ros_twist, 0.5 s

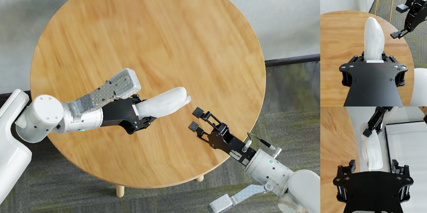R 474 -64 130, 67 75 0, 7 -6 100, 70. L 508 47 123, 23 -73 -65, -95 -31 1, 32. Camera 178 40 1056, 34 -3 -94, -8 -100 0

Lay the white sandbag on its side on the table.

right_twist: {linear: {x: 0.015, y: 0.021, z: 0.000}, angular: {x: -0.11, y: -0.08, z: 0.06}}
right_gripper: {position: 0.070}
left_twist: {linear: {x: -0.004, y: -0.015, z: 0.011}, angular: {x: -0.01, y: -0.01, z: -0.24}}
left_gripper: {position: 0.013}
